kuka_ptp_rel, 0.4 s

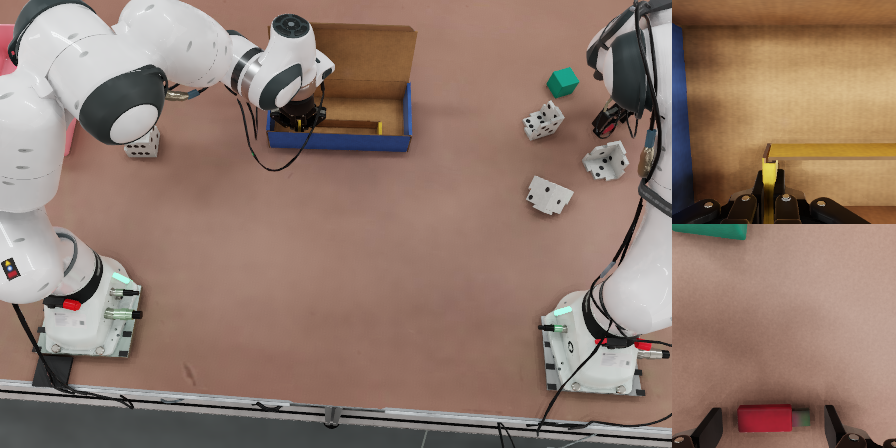R joints 31 35 -40 -128 43 147 -74, 512 -642 9, 0 -1 -100, 54 -84 0, 77. L joints -58 31 13 -118 -13 148 -37, 426 124 26, 1 0 -100, 4 -100 0, 10. Camera -302 3 1166, 39 1 -92, 7 -100 2

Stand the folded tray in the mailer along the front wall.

R: PTP_REL {A1 0.14, A2 -0.14, A3 -0.14, A4 -0.07, A5 -0.10, A6 -0.08, A7 0.07}
R: GRIP(17.7)
L: PTP_REL {A1 -0.06, A2 -0.01, A3 0.08, A4 -0.06, A5 -0.17, A6 0.16, A7 -0.24}
L: GRIP(25.9)
